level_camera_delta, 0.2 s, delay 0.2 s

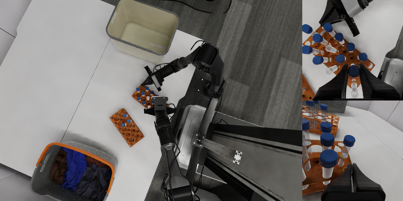R -34 962 215, -83 40 -38, -51 -28 81, 0. L 56 893 83, -2 88 47, 100 1 3, 20. Camera 1033, 1 99 12, 100 -1 0

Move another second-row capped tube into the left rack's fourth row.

R505510500500500496500 L475398486501493500488
